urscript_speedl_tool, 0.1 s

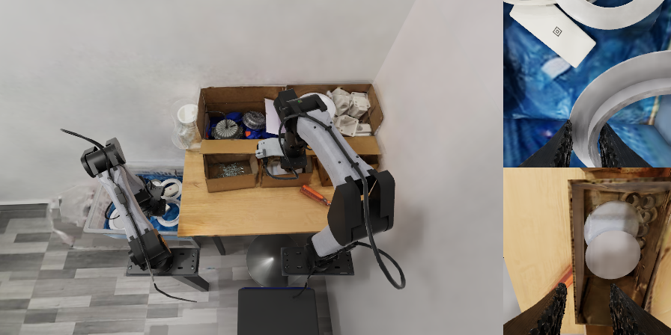R 109 701 394, -1 100 2, -3 -2 100, 37. L -407 1133 398, 0 100 9, 100 0 0, 24. Camera 848, 0 88 48, 100 0 0

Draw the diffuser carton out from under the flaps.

speedl(in_tool([0.000, 0.000, 0.000, 0.00, 0.00, 0.00]), a=5) # right
rq_move(155) # right
speedl(in_tool([0.002, -0.002, -0.006, 0.00, 0.00, 0.00]), a=5) # left
rq_move(205) # left
